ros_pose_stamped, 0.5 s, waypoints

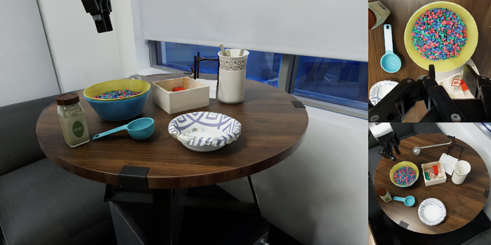R 470 95 228, 8 -13 -99, 74 67 -2, 43. Camera 152 -479 258, 65 64 -42, 69 -72 -3
pose: {position: {x: 0.4696, y: 0.0946, z: 0.2282}, orientation: {x: 0.404, y: 0.912, z: -0.041, w: 0.064}}
gripper: {position: 0.0427}

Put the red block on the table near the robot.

pose: {position: {x: 0.6257, y: 0.0548, z: 0.1415}, orientation: {x: 0.762, y: 0.647, z: 0.008, w: 0.030}}
gripper: {position: 0.0432}
